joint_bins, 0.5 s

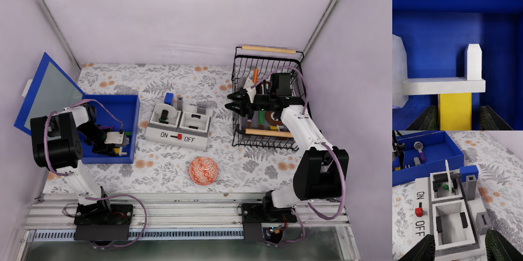R joints 3 84 65 -29 -57 -43, 349 -151 248, 33 85 -42, 93 -37 -1, 37. L joints 13 105 58 -54 18 104, 259 311 22, -10 -34 -93, -99 0 10, 33. Camera -165 8 937, 50 -4 -87, -2 -100 4

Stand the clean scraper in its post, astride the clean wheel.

128 128 128 128 128 128 103 128 127 127 129 128 127 28
